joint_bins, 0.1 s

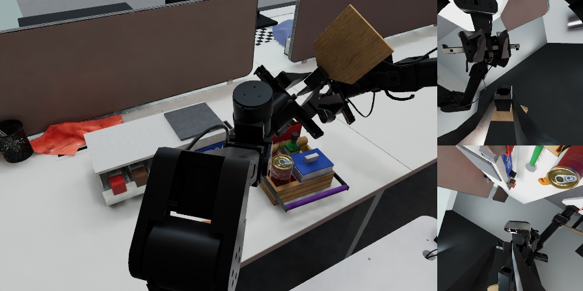R joints 6 85 58 -1 -68 122, 337 -97 253, 19 97 -17, -87 9 -49, 28. L joints -42 87 53 48 31 -150, 290 -63 329, 28 -94 19, 78 34 53, 26. Camera -113 349 631, 68 -35 -65, -45 -89 0

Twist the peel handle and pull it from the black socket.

117 139 144 80 116 58 93 139 113 128 99 138 157 0
